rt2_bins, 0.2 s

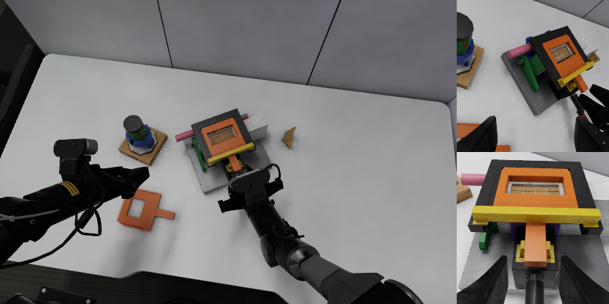R 362 -29 106, 74 45 -50, 53 -85 0, 38. L 287 177 233, 62 -39 -68, -4 -89 46, 60. Camera 101 -46 870, 38 6 -92, 16 -99 0

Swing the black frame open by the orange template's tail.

0 131 130 126 128 128 128 158 128 128 128 128 128 128 103
